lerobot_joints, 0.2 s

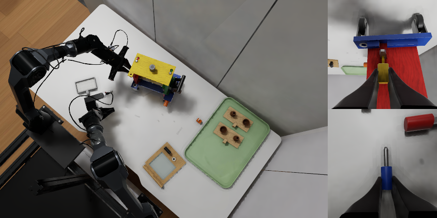R joints 68 134 -89 -9 32 18, 187 155 17, 17 28 -95, 85 -53 -1, 14. L joints -4 117 -74 -58 49 -72, 420 140 129, 22 -67 -71, 96 30 2, 14. Camera 204 -239 1191, 16 14 -98, 64 -77 0
{"right_j1.pos": 68.0, "right_j2.pos": 134.3, "right_j3.pos": -88.6, "right_j4.pos": -9.1, "right_j5.pos": 32.2, "right_j6.pos": 17.8, "right_grip.pos": 14, "left_j1.pos": -3.7, "left_j2.pos": 117.0, "left_j3.pos": -73.6, "left_j4.pos": -57.7, "left_j5.pos": 49.2, "left_j6.pos": -71.6, "left_grip.pos": 14}

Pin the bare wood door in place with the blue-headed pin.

{"right_j1.pos": 68.0, "right_j2.pos": 134.3, "right_j3.pos": -88.6, "right_j4.pos": -9.1, "right_j5.pos": 32.2, "right_j6.pos": 17.8, "right_grip.pos": 0, "left_j1.pos": -3.5, "left_j2.pos": 118.3, "left_j3.pos": -73.2, "left_j4.pos": -59.0, "left_j5.pos": 49.1, "left_j6.pos": -69.8, "left_grip.pos": 0}
